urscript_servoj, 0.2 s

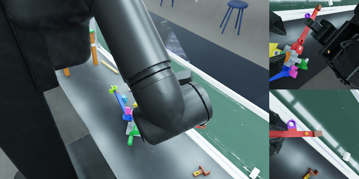R joints -3 -50 65 -119 -84 -31 -84, 263 -266 100, 34 -37 -87, -75 -67 -1, 16. L joints -44 37 -82 -116 17 34 -40, 231 -99 183, -24 -67 -70, -94 33 0, 44. Camera -169 -601 717, 42 62 -66, 83 -56 0
servoj([-0.0519, -0.8709, 1.1284, -2.0762, -1.4747, -0.5489, -1.4744]) # right
rq_move(212) # right
servoj([-0.7716, 0.6478, -1.4240, -2.0209, 0.3006, 0.5881, -0.6922]) # left
rq_move(136) # left

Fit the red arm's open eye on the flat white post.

servoj([-0.0468, -0.8722, 1.1300, -2.0760, -1.4768, -0.5498, -1.4700]) # right
rq_move(255) # right
rq_move(134) # left
